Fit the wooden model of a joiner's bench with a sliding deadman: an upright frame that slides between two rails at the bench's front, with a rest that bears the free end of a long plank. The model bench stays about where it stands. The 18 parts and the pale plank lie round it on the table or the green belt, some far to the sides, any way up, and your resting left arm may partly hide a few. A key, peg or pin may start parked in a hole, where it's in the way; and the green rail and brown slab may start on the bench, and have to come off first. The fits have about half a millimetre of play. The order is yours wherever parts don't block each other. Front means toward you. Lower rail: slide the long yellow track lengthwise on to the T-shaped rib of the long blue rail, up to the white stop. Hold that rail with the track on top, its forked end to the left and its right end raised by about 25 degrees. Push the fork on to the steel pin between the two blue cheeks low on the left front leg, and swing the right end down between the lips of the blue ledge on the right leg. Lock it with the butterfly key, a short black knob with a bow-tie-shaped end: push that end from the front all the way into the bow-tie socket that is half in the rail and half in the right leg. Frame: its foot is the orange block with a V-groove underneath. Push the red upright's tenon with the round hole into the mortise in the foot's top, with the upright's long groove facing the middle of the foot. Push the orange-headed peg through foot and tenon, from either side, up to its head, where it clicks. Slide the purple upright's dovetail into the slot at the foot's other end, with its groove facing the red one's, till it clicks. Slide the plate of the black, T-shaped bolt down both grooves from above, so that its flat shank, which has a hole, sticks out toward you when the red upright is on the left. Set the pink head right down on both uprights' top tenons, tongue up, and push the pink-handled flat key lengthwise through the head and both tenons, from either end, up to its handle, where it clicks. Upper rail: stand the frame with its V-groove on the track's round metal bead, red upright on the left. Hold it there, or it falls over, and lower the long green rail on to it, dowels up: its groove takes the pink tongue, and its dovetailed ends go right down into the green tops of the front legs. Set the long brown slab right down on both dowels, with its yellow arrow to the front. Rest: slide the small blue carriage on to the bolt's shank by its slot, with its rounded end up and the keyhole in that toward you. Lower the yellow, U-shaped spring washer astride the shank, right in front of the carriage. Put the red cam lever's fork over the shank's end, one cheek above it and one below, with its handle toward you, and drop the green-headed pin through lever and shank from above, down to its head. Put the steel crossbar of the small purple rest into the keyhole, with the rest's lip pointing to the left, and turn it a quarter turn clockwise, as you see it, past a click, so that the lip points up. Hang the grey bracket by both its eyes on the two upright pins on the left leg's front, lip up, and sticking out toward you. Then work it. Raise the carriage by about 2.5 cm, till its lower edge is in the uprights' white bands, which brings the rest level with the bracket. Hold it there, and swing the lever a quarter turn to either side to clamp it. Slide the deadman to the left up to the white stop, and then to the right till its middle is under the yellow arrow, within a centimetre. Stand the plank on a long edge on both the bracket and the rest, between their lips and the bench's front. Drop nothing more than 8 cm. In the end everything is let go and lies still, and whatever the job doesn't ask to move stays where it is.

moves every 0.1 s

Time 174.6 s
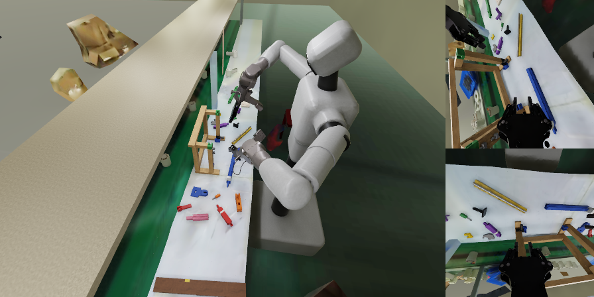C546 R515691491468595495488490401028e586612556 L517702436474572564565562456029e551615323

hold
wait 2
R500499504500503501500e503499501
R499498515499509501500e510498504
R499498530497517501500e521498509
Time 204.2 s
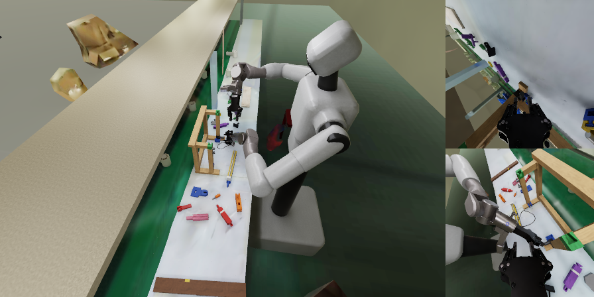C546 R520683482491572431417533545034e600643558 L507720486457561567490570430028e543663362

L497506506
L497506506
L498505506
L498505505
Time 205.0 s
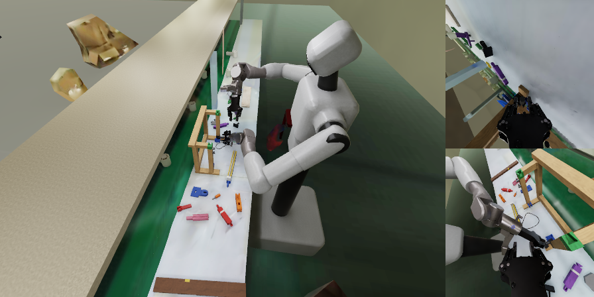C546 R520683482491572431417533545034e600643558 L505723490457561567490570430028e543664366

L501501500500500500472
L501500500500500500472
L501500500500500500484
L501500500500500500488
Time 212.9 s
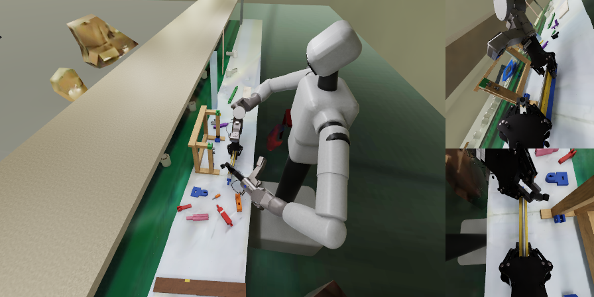C546 R520721443491587452402501520022e576659537 L510705420444510582555579528014e581650312

R502483504504496498490 L490504495498499497490
R505495508508493496490 L479509490497499493490
R503497513512491494490 L464512482496498490490
R503495519515490493490 L452516475494497489490
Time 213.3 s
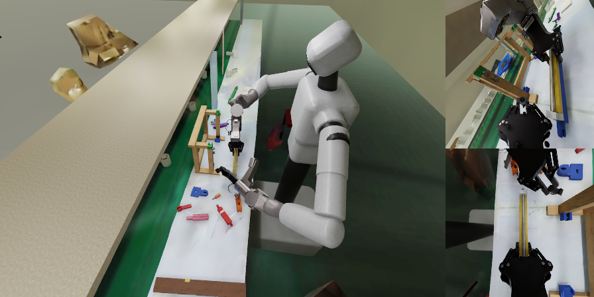C546 R523719448503593463401508510022e569651536 L500710415445521581565572526014e579649313

R483480528518494497490 L458512479495498491490
R471468535520497500490 L465509484497498492490
R461461536519500504490 L477506490498499495490
R460458533516501505490e479441487 L484503493498499498490
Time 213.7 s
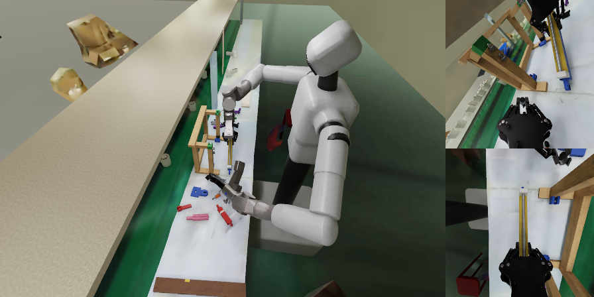C546 R514708461506599489401507508022e559633532 L489714409446530578572566524014e576650314

R465463528513502504490e484446487 L493501497
R468467526512502504490 L497500499
R473476518509501503490
R474482514507501503490
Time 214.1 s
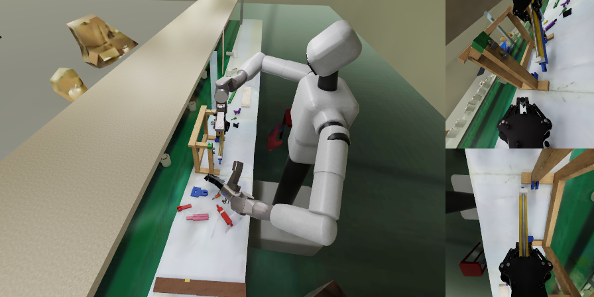C546 R502697470502600503401502511022e554618527 L487714409446531578572565524014e576650314

R476491509504501502490e494479485
R477497504e494483485
R482499503
R488499501
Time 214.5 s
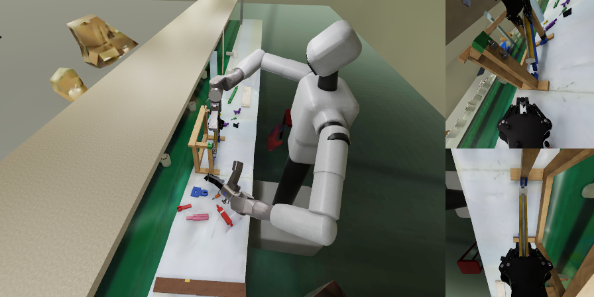C546 R495696472501600506401500512022e552613522 L487714409446531578572565524014e576650314

R495499500
Re499494497
Re500494497
R498498500
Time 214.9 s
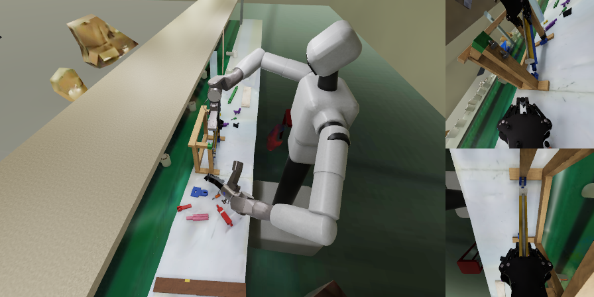C546 R494696472501600506401500512022e552612521 L487714409446531578572565524014e576650314

R498499499
R499499499
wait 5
R499499498499500500490
R499500496
R499500497
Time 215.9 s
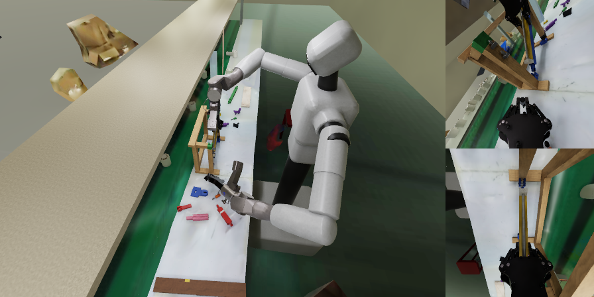C546 R494695472501600505401500512022e552611521 L487714409446531578572565524014e576650314

R500501498e500489495
R500502498e500486494
R498500501
R498500499
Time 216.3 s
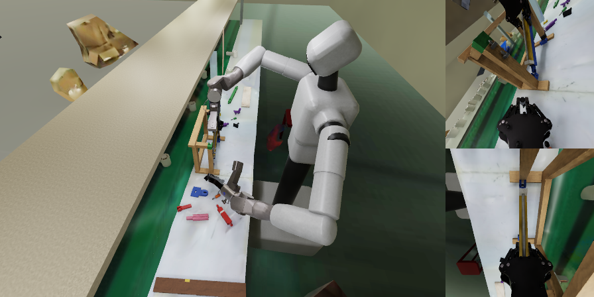C546 R494696471501600505401500512022e551608519 L487714409446531578572565524014e576650314

R499501498
R499503496e499493494
R499504495e498492492
R498502497
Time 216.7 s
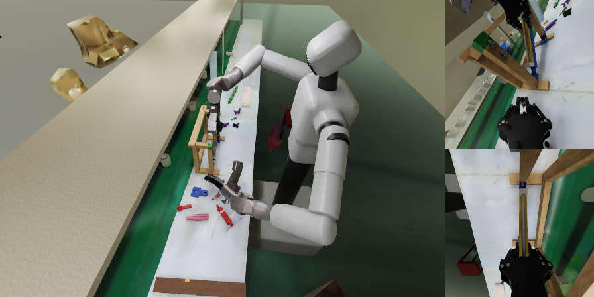C546 R494697469501600505401500512022e551607517 L487714409446531578572565524014e576650314

R499503496
R499504494
R499504495
R499502496e499494494
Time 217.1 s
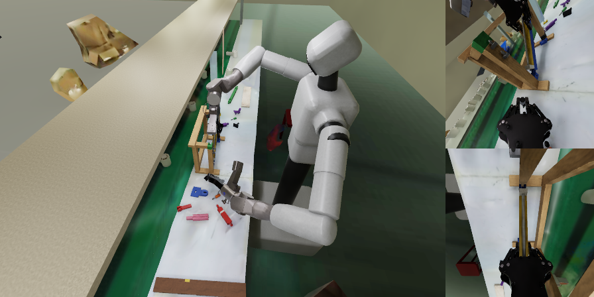C546 R494698467501600505401500512022e550607515 L487714409446531578572565524014e576650314

R500502498e500493494
R499500499
R499501499
hold
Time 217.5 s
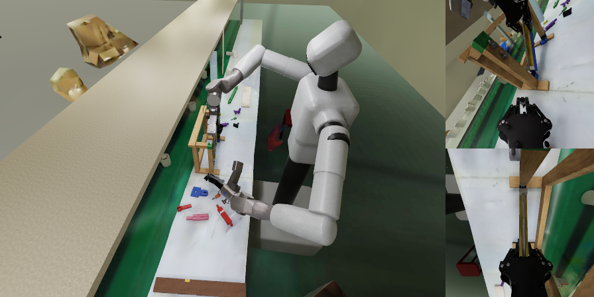C546 R494699466501600505401500512022e550606514 L487714409446531578572565524014e576650314

hold
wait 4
R500505504499500500506
R501511507
R502514510
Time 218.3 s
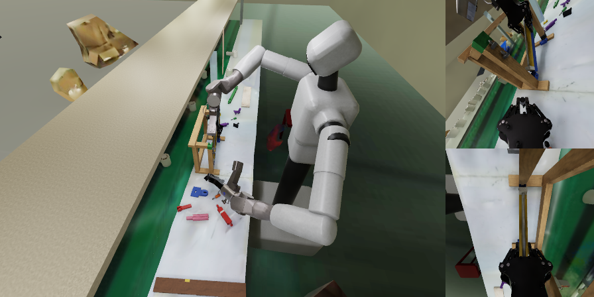C546 R493701468501600504401500512022e550607515 L487714409446531578572565524014e576650314

R502515510
R501515509499500500500
R501515508
R502514507
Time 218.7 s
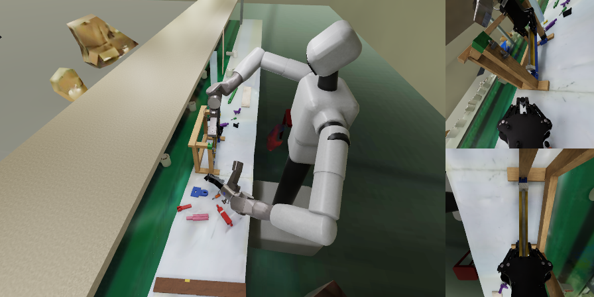C546 R494707471501600503401500512022e550610517 L487714409446531578572565524014e576650314

R502512506499500500500
R501510505
R501506503
R501505502
